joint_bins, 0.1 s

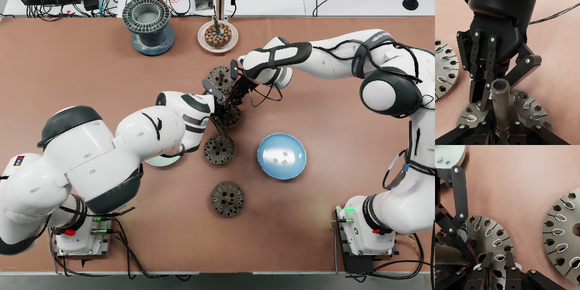R joints 19 45 21 -101 39 145 -82, 472 -26 32, -23 54 -81, 96 -3 -29, 20. L joints 89 -43 -143 -114 -131 154 105, 428 -15 55, 31 -63 -71, -80 -57 16, 18. Camera -93 25 1043, 34 0 -94, 0 -100 0

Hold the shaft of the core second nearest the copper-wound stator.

127 126 128 128 127 126 130 57 128 128 128 128 128 128 128 0
